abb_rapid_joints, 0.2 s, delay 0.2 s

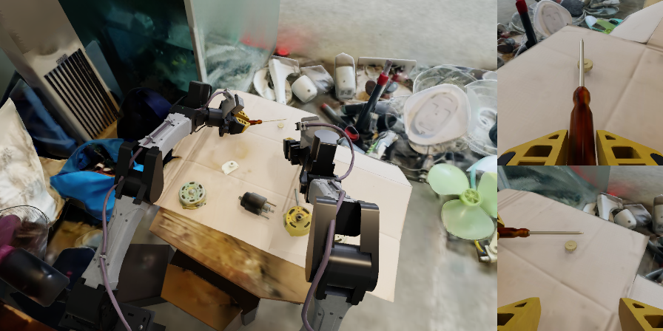R joints 5 119 69 23 -15 -8, 557 -137 111, 84 34 -42, 38 -93 0, 51. L joints -4 165 143 -19 57 35, 636 44 51, 35 -87 -36, -93 -38 1, 17. Camera 10 -113 811, 52 12 -85, 23 -97 0
T_ROB_R: MoveAbsJ [4.9,118.7,69.4,23.2,-15.2,-8.1], vmax, fine, tool0;
T_ROB_R: g_MoveTo 50.9;
T_ROB_L: MoveAbsJ [-4.3,165.3,143.2,-19.2,57.3,35.2], vmax, fine, tool0;
T_ROB_L: g_MoveTo 17.3;

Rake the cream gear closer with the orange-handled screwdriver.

T_ROB_R: MoveAbsJ [5.4,119.3,70.8,21.7,-14.2,-7.7], vmax, fine, tool0;
T_ROB_R: g_MoveTo 50.3;
T_ROB_L: MoveAbsJ [-0.9,146.6,118.1,-11.3,56.2,35.1], vmax, fine, tool0;
T_ROB_L: g_MoveTo 12.4;
